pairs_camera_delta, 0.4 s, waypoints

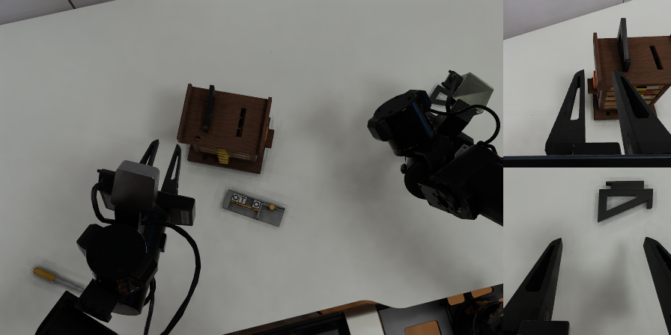R 270 -81 815, 29 -49 82, 85 52 1, 67. L -107 -18 675, 19 -85 50, 98 20 -3, 26. Camera 839, 0 -20 -98

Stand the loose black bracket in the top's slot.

R: position x=+29 y=-5 z=+21 rotation rx=+0.6 ry=+8.8 rz=+2.4 grip=-1 | L: position x=+0 y=+0 z=+0 rotation rx=-0.1 ry=-0.1 rz=+0.0 grip=+1
